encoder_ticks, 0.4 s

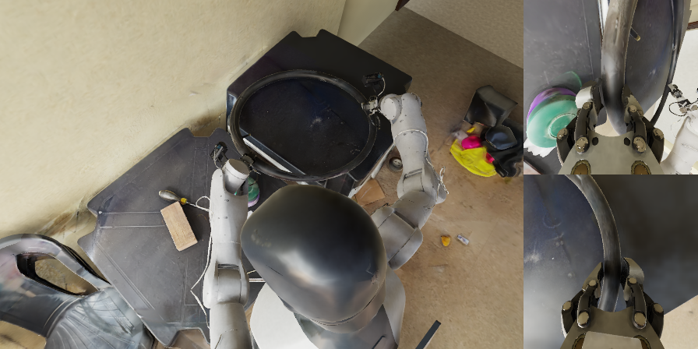R joints -84 -27 119 -58 -36 -14 52, 380 -787 110, 60 -30 -75, -44 -90 0, 31. L joints 30 -115 -51 -45 26 37 -43, 517 -252 128, 34 -61 -72, 0 -76 65, 33. Camera 59 127 1198, 32 -31 -90, -69 -72 0
1095,1738,3402,1384,1638,1891,2644,31,2384,741,1467,1535,2344,2468,1556,33

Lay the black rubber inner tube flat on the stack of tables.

1166,1762,3336,1524,1629,1810,2579,0,2349,712,1577,1622,2184,2448,1665,0
